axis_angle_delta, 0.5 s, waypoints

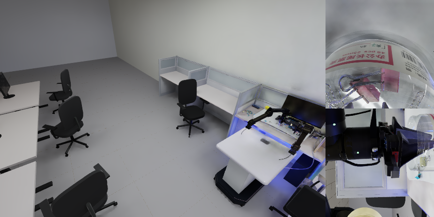R 323 -104 199, 39 92 -1, -1 0 -100, 30. L 410 51 96, 3 0 -100, -57 -82 -2, 22. Camera -2172 -513 1573, 46 71 -54, 84 -55 0

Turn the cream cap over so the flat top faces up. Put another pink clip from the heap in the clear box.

right position: 0.0 0.0 0.0; rotation: 0.12 -0.93 0.34 0.1; gripper: 1.9
left position: -0.9 -1.3 6.2; rotation: -0.84 -0.41 -0.35 14.6; gripper: 4.6
